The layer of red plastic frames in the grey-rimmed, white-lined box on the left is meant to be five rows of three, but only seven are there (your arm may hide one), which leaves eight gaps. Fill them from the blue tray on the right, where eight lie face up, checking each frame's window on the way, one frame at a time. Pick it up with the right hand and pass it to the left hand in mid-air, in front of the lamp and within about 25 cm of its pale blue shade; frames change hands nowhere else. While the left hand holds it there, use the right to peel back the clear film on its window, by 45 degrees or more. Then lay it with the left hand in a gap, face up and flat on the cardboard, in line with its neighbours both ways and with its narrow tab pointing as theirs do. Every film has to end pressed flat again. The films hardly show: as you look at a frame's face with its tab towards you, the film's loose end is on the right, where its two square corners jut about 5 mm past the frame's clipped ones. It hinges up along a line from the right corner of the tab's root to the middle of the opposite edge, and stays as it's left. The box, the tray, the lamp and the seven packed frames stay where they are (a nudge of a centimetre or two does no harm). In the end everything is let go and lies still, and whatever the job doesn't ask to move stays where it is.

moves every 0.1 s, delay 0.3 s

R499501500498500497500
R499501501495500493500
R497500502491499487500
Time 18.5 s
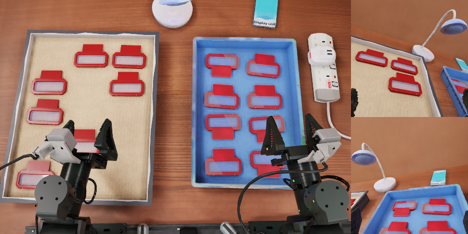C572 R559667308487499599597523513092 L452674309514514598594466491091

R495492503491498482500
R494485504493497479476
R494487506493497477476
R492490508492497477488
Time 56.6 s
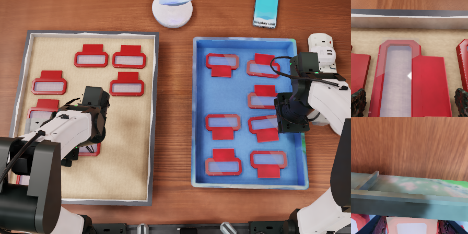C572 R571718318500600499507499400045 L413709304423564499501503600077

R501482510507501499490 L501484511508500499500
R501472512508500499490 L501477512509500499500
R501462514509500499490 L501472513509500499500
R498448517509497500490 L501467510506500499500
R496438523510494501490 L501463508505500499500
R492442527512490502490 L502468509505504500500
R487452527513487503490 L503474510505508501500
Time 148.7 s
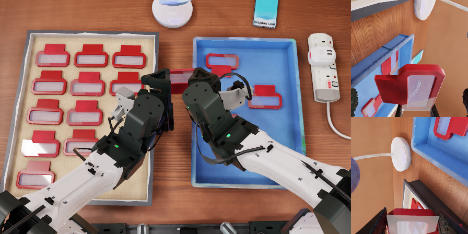C572 R513684338489553584508585447045 L495684334534549580497415553091

L507504512
L506507511
L506507511
L505505509500501500500
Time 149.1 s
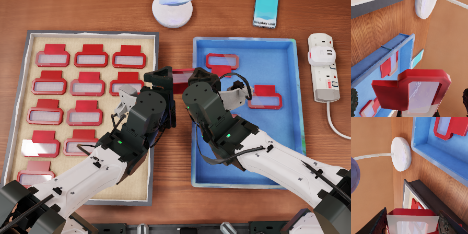C572 R513684338489553584508585447045 L496685335534549580496415553091

L504503507
L503502506
L503502506
L503502506
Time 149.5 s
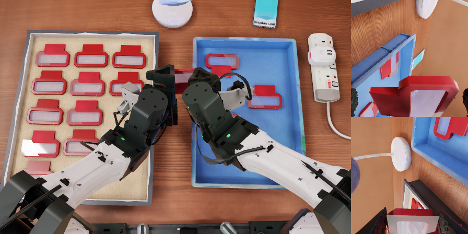C572 R513684338489553584508585447045 L497687337535549580496415553091

L503502506
L502502504
L501501502
hold
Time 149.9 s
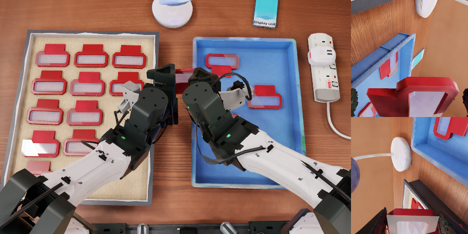C572 R513684338489553584508585447045 L498687338535549580496415553091

hold
hold
L500500500500500500464
L500500500500500500464
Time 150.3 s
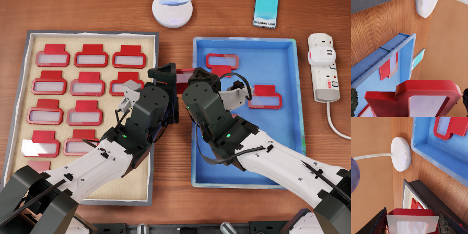C572 R513684338489553584508585447045 L498687338535549580497415553091

L500500500500500500484
L500500500500500500486
L500500500500500500486
L500500500500500500486
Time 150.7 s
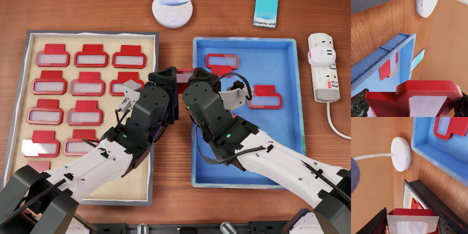C572 R513684338489553584508585447045 L498687338535549580497415553070

R501499499500499500520
R503499499500499500520
R511498496500499500513
R521499494
R525501492500498499500 L499500500493501499490
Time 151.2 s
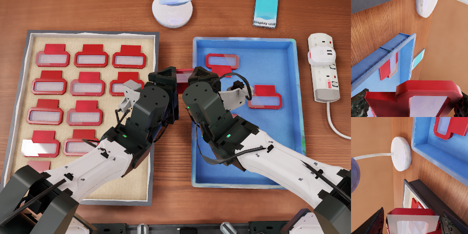C572 R513683338488553584508585448057 L498687338535549580497415553070

R527503495500497499500 L499500500487501499490
R519505496500492499500 L500497500481501497490
R510505498501489499500 L503491500480501494490
R504504497501486499500 L503489501479500492490
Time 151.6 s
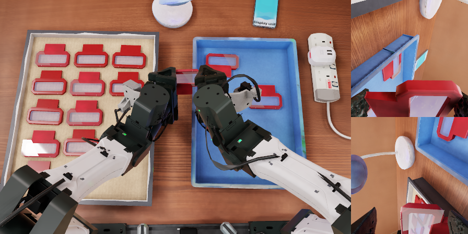C572 R517680336485551585508586449064 L497689338534554577499418558070

R501504496501485498500 L503491501478500492490
R501502495502484499500 L503496500476500493490
R500500495502484499500 L503499499475501493490
R500501494502484499500 L503498499475501493490
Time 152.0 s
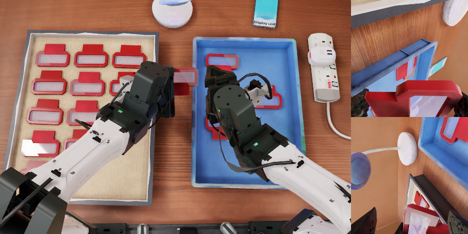C572 R520679335476549584511587452064 L496689339534571561500435576070

R499500494502483499500 L503497499475501493490
R499501494502483500500 L504497499475500493490
R498501495502483500500 L504498499475500493490
R494503496502483500500 L504498499475500494490
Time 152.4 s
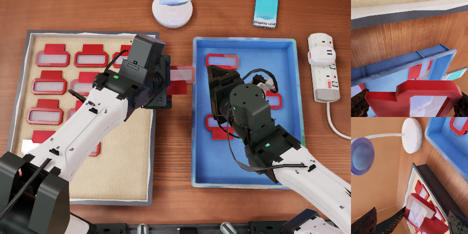C572 R520676334463546581517589457064 L494689339535585538499460592070

R491505497502483500500 L504499498475500494490
R489507498502483500500 L505499498477501494490
R489512500501485499500 L505499498479502494490
R492514501500489499500 L505499498484502495490
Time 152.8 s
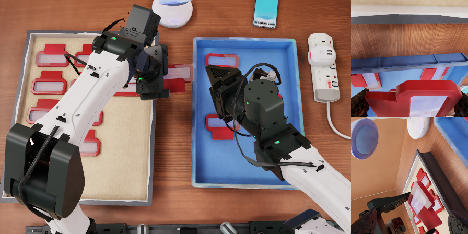C572 R518674334450542576522591464064 L493688338537592512497489599070

R496511502499493499500 L508500496489502496490
R499509503499495500500 L510499493492502497490
R501508504 L509500492493502498490
R502508505 L509501492495502498490
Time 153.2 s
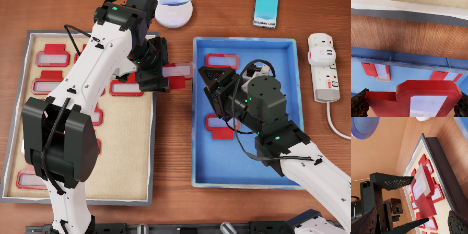C572 R515674333440540569526592470064 L494688339540591492498510600070

R502507505 L509503491496502499490
R503507506 L508503491496502499490
R502505504 L507503491496502500490
R501502503 L506503492496501500490
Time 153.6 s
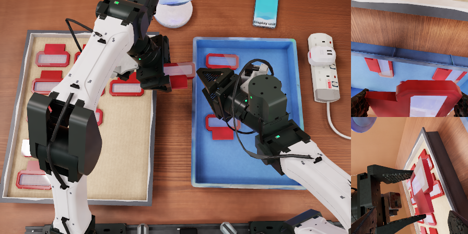C572 R514675333437540566527592471064 L495688339542590488499513599070

R501500502 L506502492497501500490
L506502492497501500490
L505503492496501500490
L504502493497500500490
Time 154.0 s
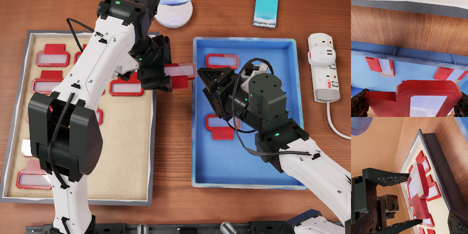C572 R514676334437541566527591470064 L495688339542590488500513599070

L502502497
L501501498
hold
L500501498
